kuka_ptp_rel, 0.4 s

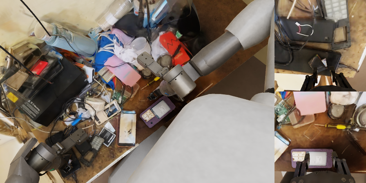R joints 51 66 -101 -129 120 2 -66, 251 -214 103, 25 -3 -97, -12 -99 0, 51. L joints -82 40 126 -96 -37 43 -30, 342 205 42, -1 1 -100, -100 2 1, 29. Camera 133 38 940, 20 -23 -95, -76 -65 0

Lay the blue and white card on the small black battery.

R: GRIP(49.7)
L: PTP_REL {A1 -10.02, A2 10.04, A3 4.59, A4 -7.52, A5 4.73, A6 -2.47, A7 -6.64}
L: GRIP(29.5)
